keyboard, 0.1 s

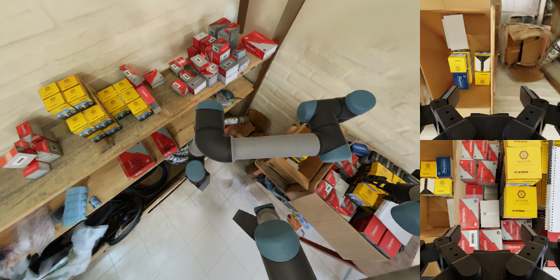R 720 602 28, 21 96 20, 66 1 -75, 85. L 530 612 324, 17 97 17, -68 -1 73, 85. Camera 1049, 1 92 39, 100 -1 0

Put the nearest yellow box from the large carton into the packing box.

R> d13 f11 s5 k2 j3 L> a26 r5 w10
